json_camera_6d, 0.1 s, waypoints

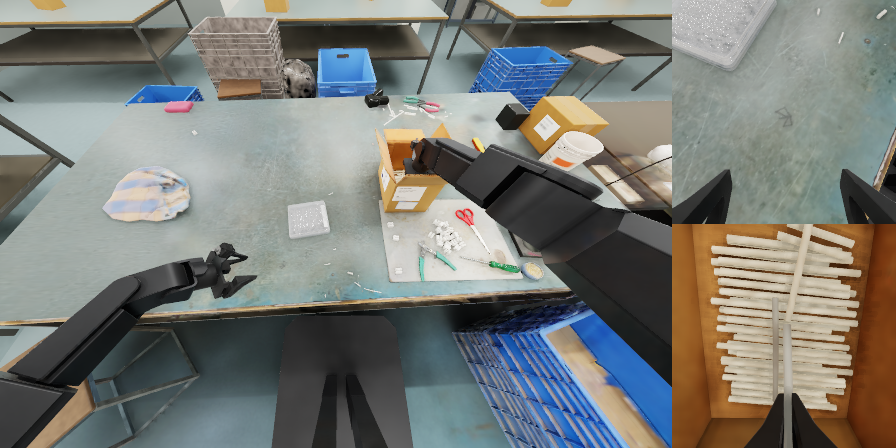R 284 -166 719, 0 35 94, 100 -3 1, 4. L -251 125 535, 58 1 81, 57 71 -42, 66. Base. Camera 637, 0 -50 -86
{"right": {"position": [0.284, -0.166, 0.719], "rotation": [-0.033, -0.935, 0.352, 0.999, -0.031, 0.012], "gripper": 0.004}, "left": {"position": [-0.251, 0.125, 0.535], "rotation": [0.578, -0.709, -0.404, 0.572, 0.705, -0.419], "gripper": 0.066}, "base": [0.000, 0.000, 0.000]}

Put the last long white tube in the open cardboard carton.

{"right": {"position": [0.284, -0.165, 0.719], "rotation": [-0.036, -0.935, 0.353, 0.999, -0.034, 0.011], "gripper": 0.024}, "left": {"position": [-0.251, 0.125, 0.536], "rotation": [0.579, -0.708, -0.405, 0.571, 0.707, -0.418], "gripper": 0.067}, "base": [0.000, 0.000, 0.001]}
